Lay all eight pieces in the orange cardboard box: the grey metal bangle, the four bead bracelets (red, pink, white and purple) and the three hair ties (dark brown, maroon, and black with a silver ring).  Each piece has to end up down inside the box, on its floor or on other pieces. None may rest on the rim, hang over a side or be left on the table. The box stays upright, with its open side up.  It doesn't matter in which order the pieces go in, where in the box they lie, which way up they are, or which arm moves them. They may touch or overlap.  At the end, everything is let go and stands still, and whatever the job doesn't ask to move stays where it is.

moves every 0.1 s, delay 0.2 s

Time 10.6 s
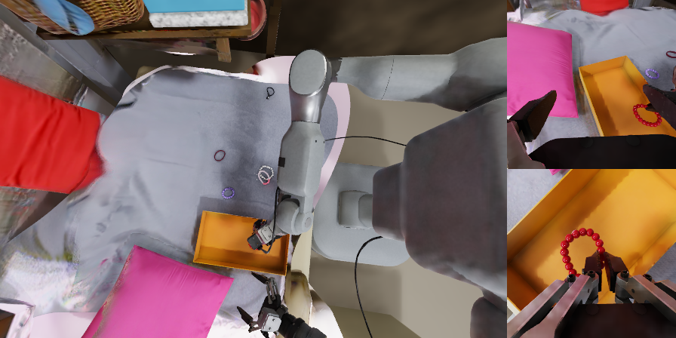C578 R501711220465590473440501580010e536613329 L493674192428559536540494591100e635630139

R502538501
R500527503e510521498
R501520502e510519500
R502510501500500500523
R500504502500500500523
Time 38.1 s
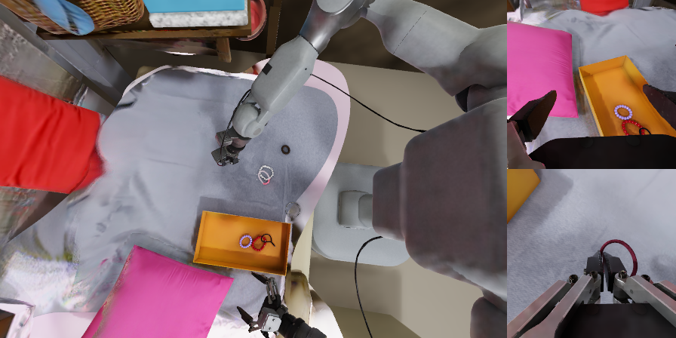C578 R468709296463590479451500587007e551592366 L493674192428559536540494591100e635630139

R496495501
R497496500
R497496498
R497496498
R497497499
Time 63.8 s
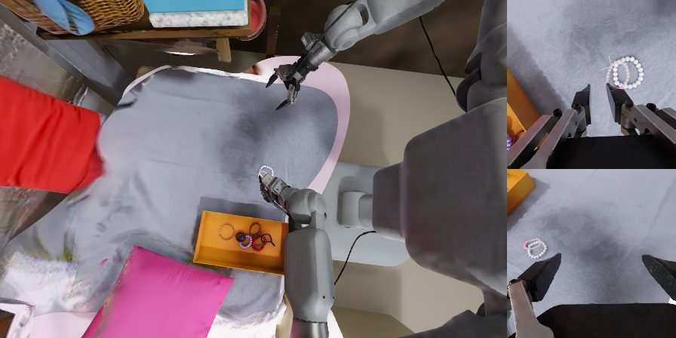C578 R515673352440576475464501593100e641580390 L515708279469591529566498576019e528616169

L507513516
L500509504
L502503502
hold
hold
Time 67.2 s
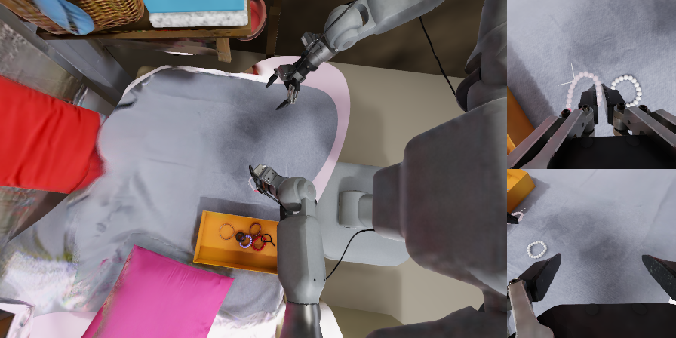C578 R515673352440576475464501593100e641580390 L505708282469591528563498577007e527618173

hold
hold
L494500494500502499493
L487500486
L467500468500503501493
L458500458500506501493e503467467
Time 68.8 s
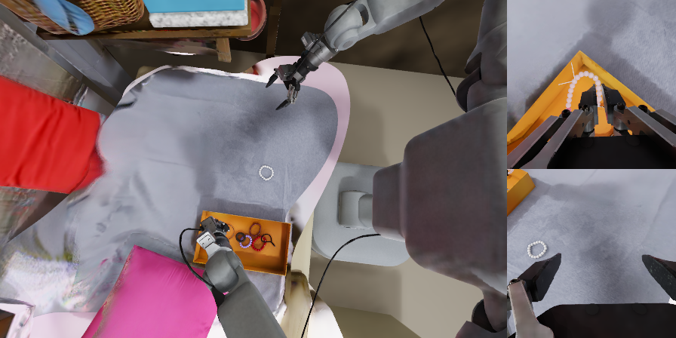C578 R515673352440576475464501593100e641580390 L461714237478591536582497558007e529595155

L500528497
L500519497
L499509497500500501514
L499503498500500501511
L500501498500500500508
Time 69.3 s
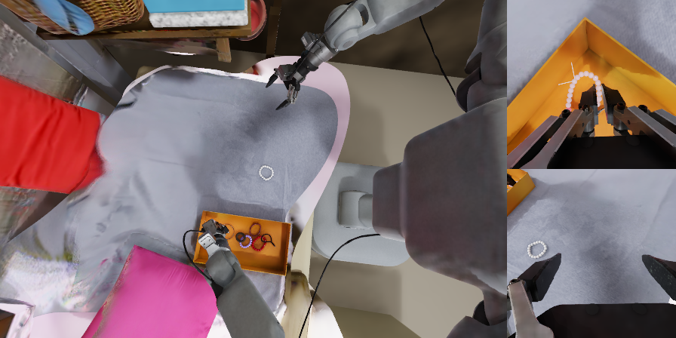C578 R515673352440576475464501593100e641580390 L460726236478591536582497558009e527601159

L499501498
L499501498
L499501498
hold
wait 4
L500491500
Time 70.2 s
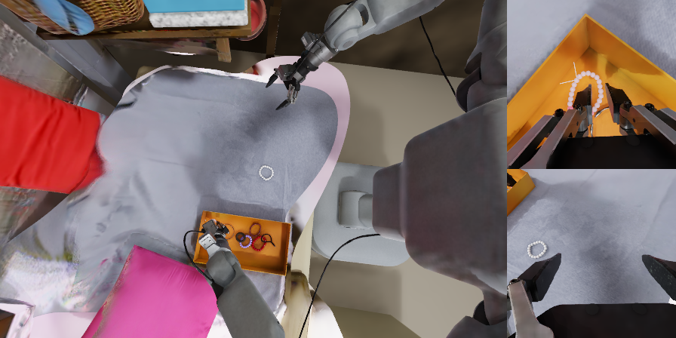C578 R515673352440576475464501593100e641580390 L460727235478591536582497558017e528600158

L500482500
L503464505
L507450510
L522457525
L537471535501502501500
L552488543501504499506
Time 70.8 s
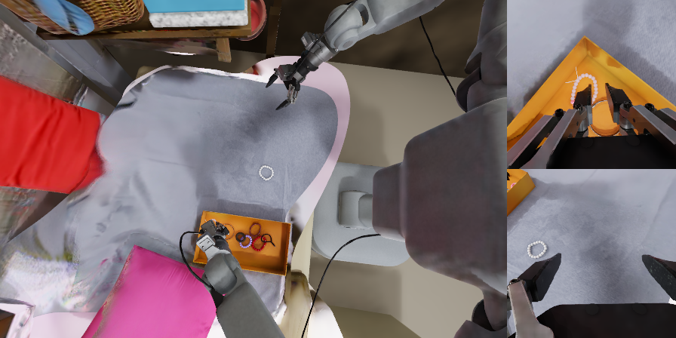C578 R515673352440576475464501593100e641580390 L463711237476591534581499559017e529594155

L552495544501503499506e493497509
L553499544501503499507e490499515
L555499543500504499500
L554499543500503499505
L554500544501503499500
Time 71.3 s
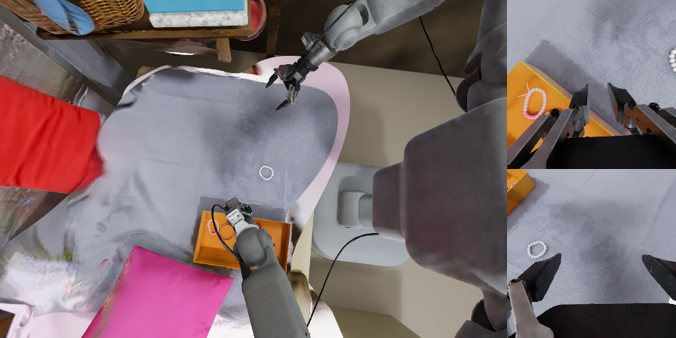C578 R515673352440576475464501593100e641580390 L487708258478591535583498556025e527594158

L551505545501503500500
L549511545e485516538
L536520540500502499500e486516540
L521528530
L505526516
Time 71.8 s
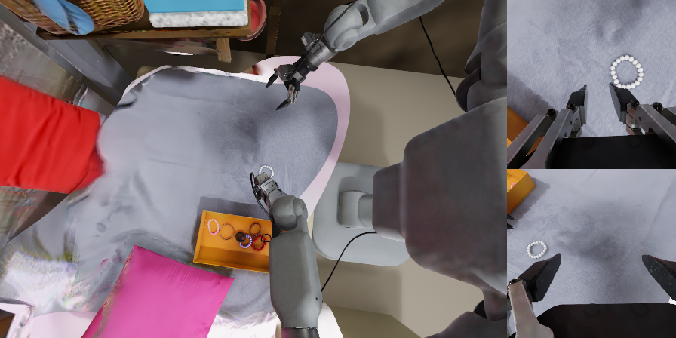C578 R515673352440576475464501593100e641580390 L511712281480591537585498552028e522602171

L500518508
L497508502
L499503501e498496503
Le498495502
hold
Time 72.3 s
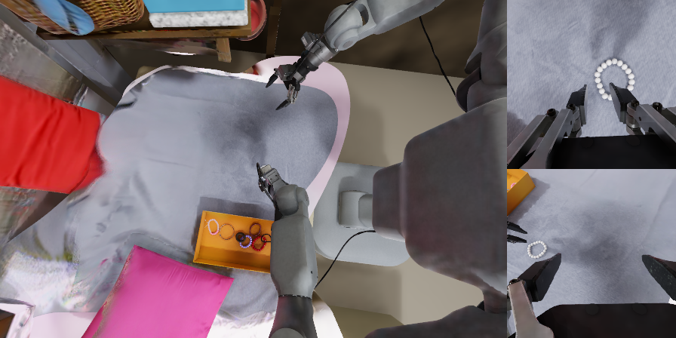C578 R515673352440576475464501593100e641580390 L512720285480591536585498553028e520607179

hold
hold
L499506503500499499500
L498512506501498499500
L496519507500497500500
L495524508
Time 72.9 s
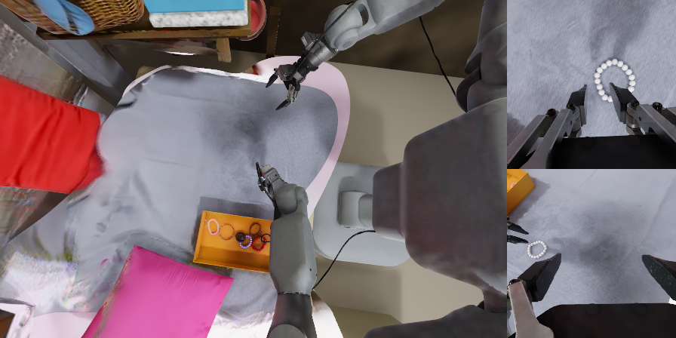C578 R515673352440576475464501593100e641580390 L511722286480591536584497554028e520608182

L496518506
L497512502
L498507502
L499505502
L499503501
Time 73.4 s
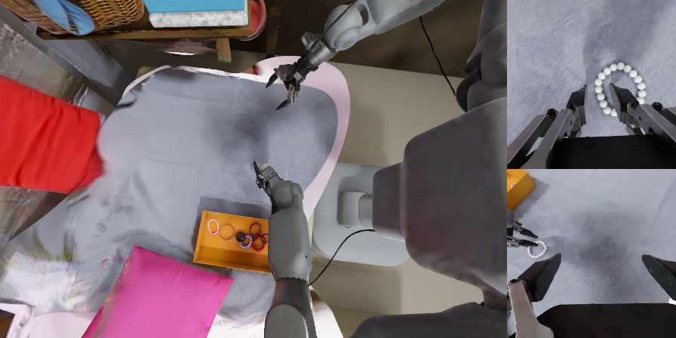C578 R515673352440576475464501593100e641580390 L509730289479591535583498555028e520612186

L500502500
L501501500500500500472
L501501500500500500472
L501501500500500500483
L500501500500500500490
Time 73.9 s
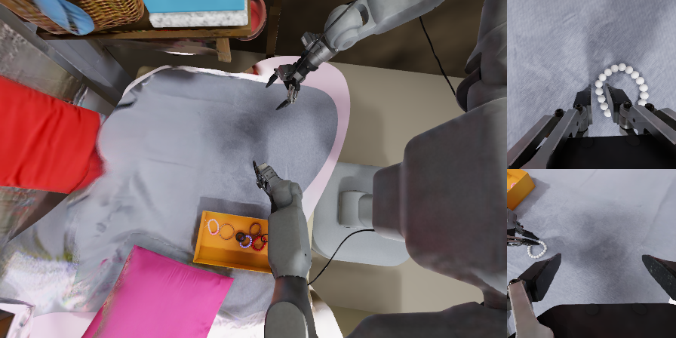C578 R515673352440576475464501593100e641580390 L509731289479591535583498556010e520613186

L500501500500500500490
L500501500500500500490
L500492500
L500482499
L496462495
L491447491
L484452482
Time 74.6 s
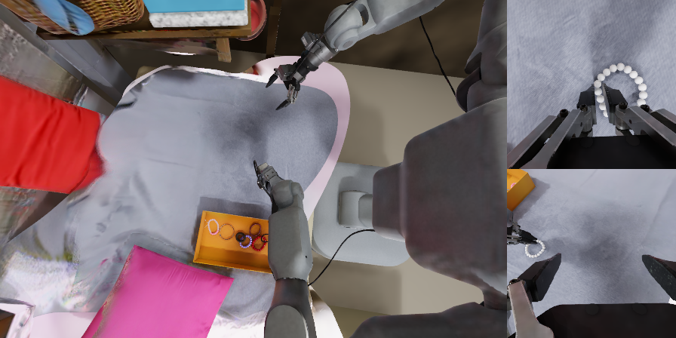C578 R515673352440576475464501593100e641580390 L509724287480592535583498556010e520609183

L481462474
L486477477
L490484487
L497492496
L498496499e498491501
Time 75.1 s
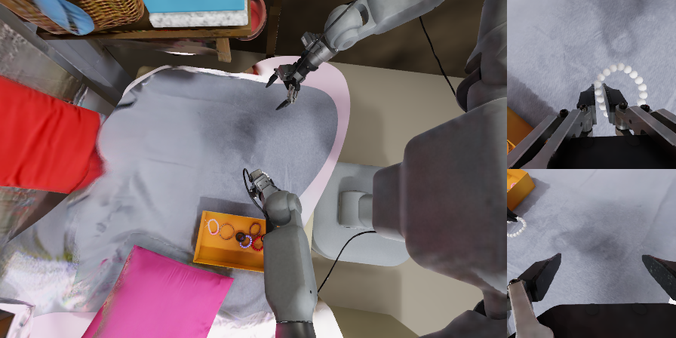C578 R515673352440576475464501593100e641580390 L503708278479591535583497556010e520597172

Le498492503
hold
hold
hold
hold
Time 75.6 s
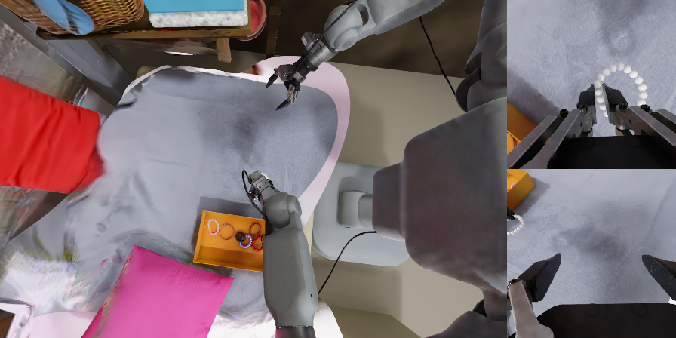C578 R515673352440576475464501593100e641580390 L502708277479591535583498556010e520595171

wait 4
L495500492500498500490
L490499483500495500490
L478498464500489500490
L471497451500486500490
L466496443500484501490
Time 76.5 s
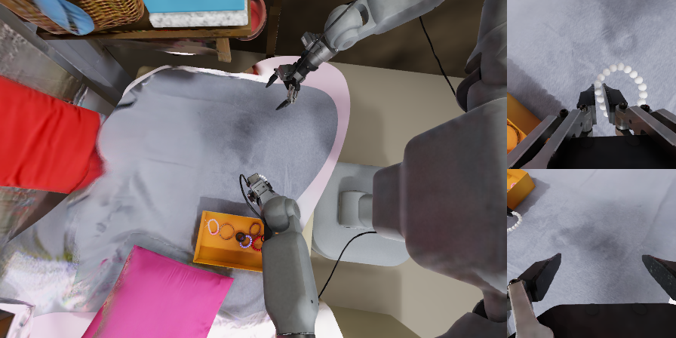C578 R515673352440576475464501593100e641580390 L498707271477591534579497562010e523594166

L466496442500483500490
L466497441499483500490
L464496441499483501490
L466501444499484501490
L468506447500485500490
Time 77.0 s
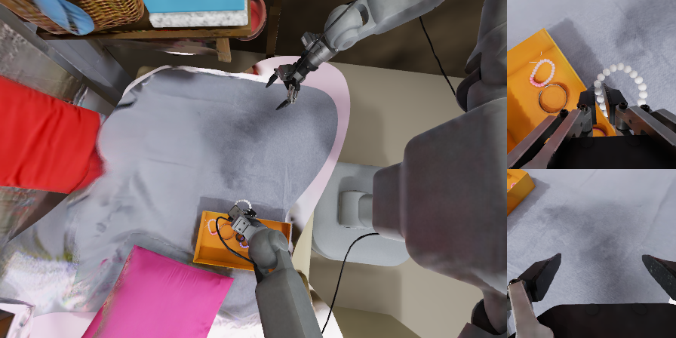C578 R515673352440576475464501593100e641580390 L482705242468591526557497582010e531591151

L479526465500490500490
L489544480499495500490e501527504
L500548491e499530508
L501540495
L499526498
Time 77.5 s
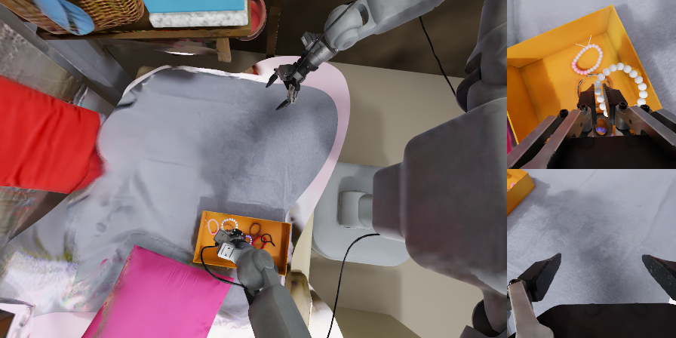C578 R515673352440576475464501593100e641580390 L473718227464591521545497589010e535596147

L500519497
L500510497500500500522
L500505497500500500522
L499502498499500500518
L500501497499500500505
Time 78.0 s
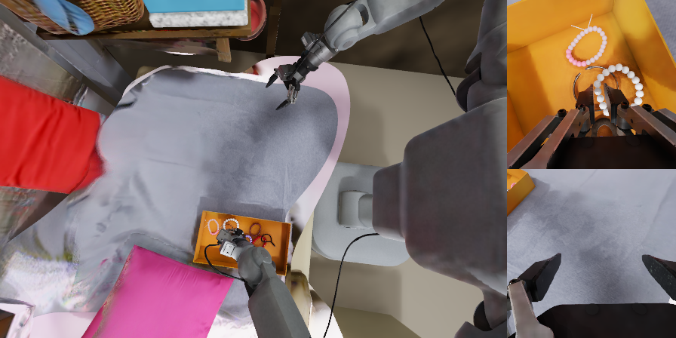C578 R515673352440576475464501593100e641580390 L473726227464591521544496590026e535601149

L500501498
L500501498
L500501498
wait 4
L500492499
L500483500
L500462502
L499445504
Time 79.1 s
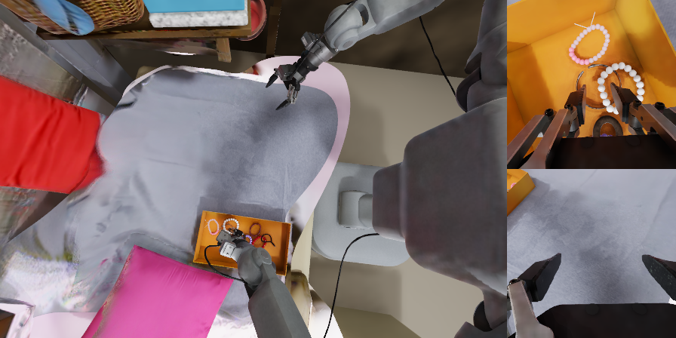C578 R515673352440576475464501593100e641580390 L473724226464591520544498590031e536599147

L502437497502500502540
L507437490502500503540e529478468
L518451473502500502540e542482462
L525461465503501503538
L530472456502501503527
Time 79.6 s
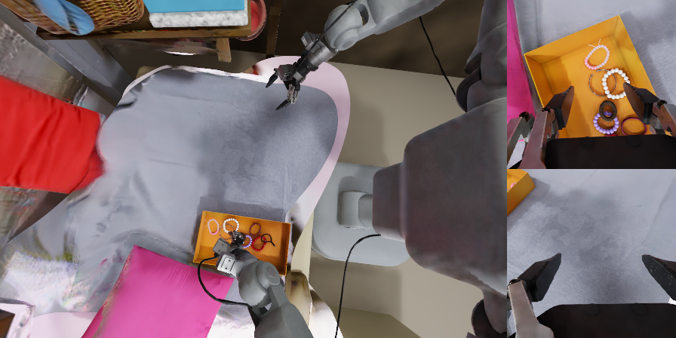C578 R515673352440576475464501593100e641580390 L476697219462590521544498590073e549589135

L532477455502500503514
L528481459502500502500
L525484466502500502500
L516488478
L511493488
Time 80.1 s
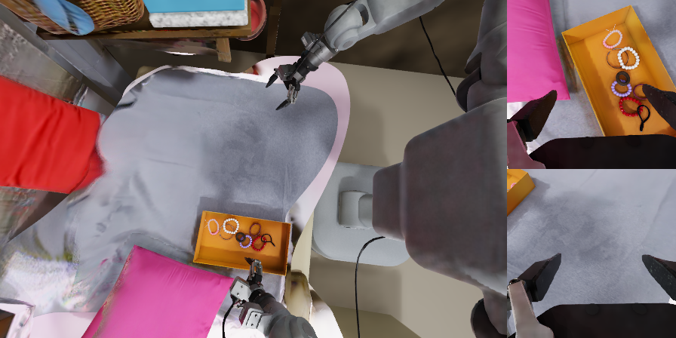C578 R515673352440576475464501593100e641580390 L490686195457588523544498590100e576583120

L504495497
L501497500
L500498502
L500498502
L500498502
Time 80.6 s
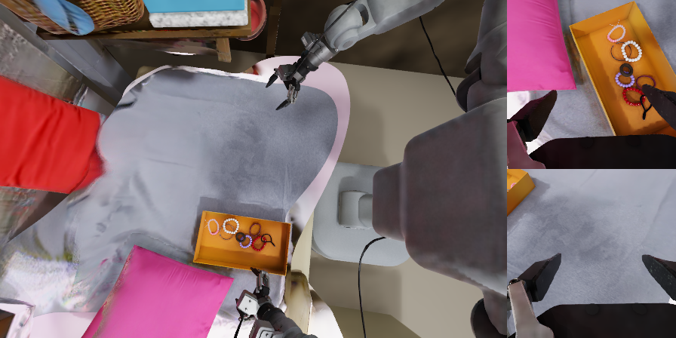C578 R515673352440576475464501593100e641580390 L493684192457588523544498590100e586583117

L499499502
hold
hold
hold
hold
hold
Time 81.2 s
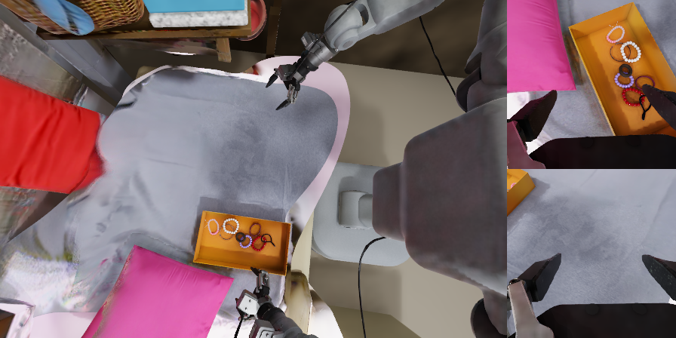C578 R515673352440576475464501593100e641580390 L493684192457587523544498590100e586583117

hold
hold
hold
hold
hold
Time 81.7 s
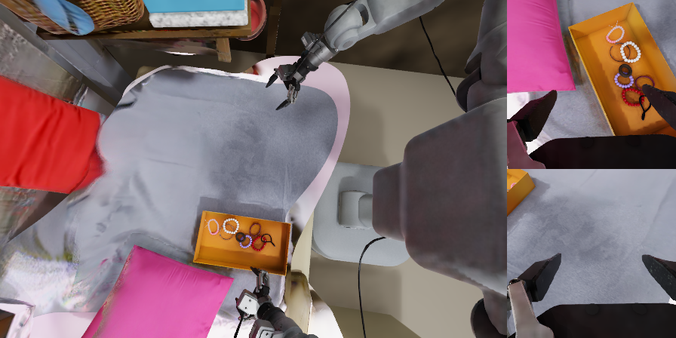C578 R515673352440576475464501593100e641580390 L493684192457587523544498590100e586583117

hold
hold
hold
hold
hold
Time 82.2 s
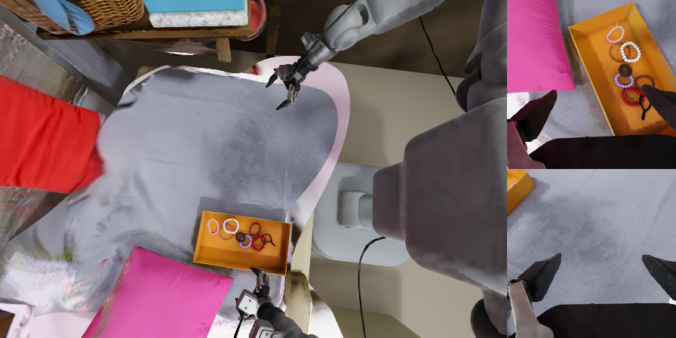C578 R515673352440576475464501593100e641580390 L493684192457587523544498590100e586583117

done
